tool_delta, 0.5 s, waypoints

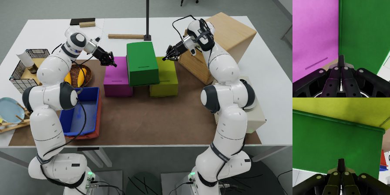R 126 812 870, -77 64 -10, 25 16 -96, 1. L -212 849 847, 73 66 -17, 68 -72 13, 0. Camera 1078, 0 83 56, 100 0 0

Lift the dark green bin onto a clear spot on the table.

R542454532498489507499 L536529525470489507501
